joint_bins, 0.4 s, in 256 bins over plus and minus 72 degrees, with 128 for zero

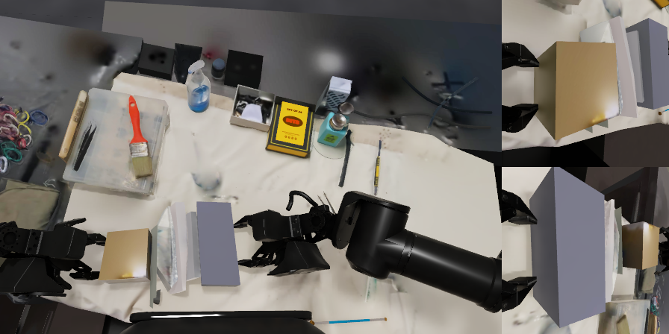R joints -36 -67 76 -128 -30 23 31, 262 -79 40, -4 71 -71, 100 5 -1, 69. L joints -73 87 -115 -129 26 11 -38, 241 202 37, -6 -61 -79, -100 9 1, 51. Camera 150 6 846, 33 -14 -93, -4 -99 13

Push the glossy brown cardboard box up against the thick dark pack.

128 128 128 128 128 128 128 165 128 126 128 127 129 131 130 127
